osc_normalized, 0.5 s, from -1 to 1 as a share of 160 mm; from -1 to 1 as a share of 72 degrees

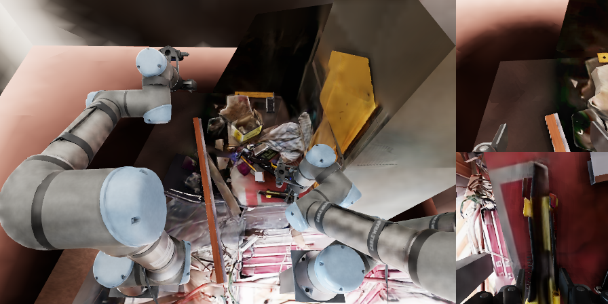R 283 -234 11, -4 14 -99, 99 -14 -6, 38. L 617 195 251, 53 -5 -85, -5 -100 3, 87. Camera -84 -8 960, 51 1 -86, 2 -100 0

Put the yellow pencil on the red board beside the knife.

[0.074, 0.085, 0.330, -0.007, -0.019, 0.089, 0.12, -0.002, 0.001, -0.001, 0.000, 0.000, 0.000, -0.98]
